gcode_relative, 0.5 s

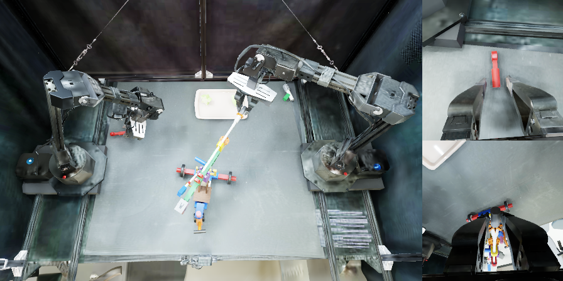R 129 -129 224, -18 11 -98, -55 -83 1, 14. L 160 318 19, -10 73 -68, 99 13 0, 30. Camera -319 -5 974, 41 -2 -91, -2 -100 2

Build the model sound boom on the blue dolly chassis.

T1 G91 G1 X0.0 Y0.0 Z0.0 A0.0 B0.0 C0.0 S0.0
T2 G91 G1 X-1.4 Y6.1 Z-5.7
